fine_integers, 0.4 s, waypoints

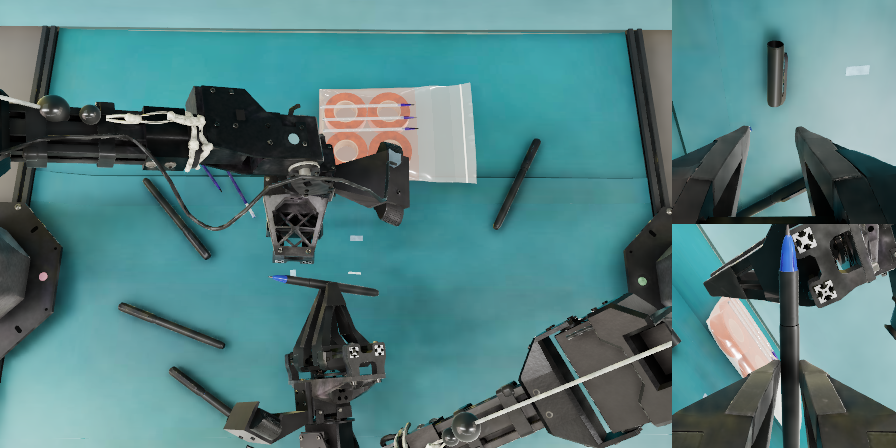R -32 18 105, 99 10 8, -2 -49 87, 9. L 72 63 75, 0 10 -100, -100 0 0, 25. Camera -167 7 801, 30 0 -95, 1 -100 0
-3222,1817,10481,14763,9717,16858,875,7228,6280,7464,-21683,21737,1067,2454

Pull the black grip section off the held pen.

-3223,1827,10474,14763,9742,16873,0,80,3485,15389,-19586,20604,3777,2598
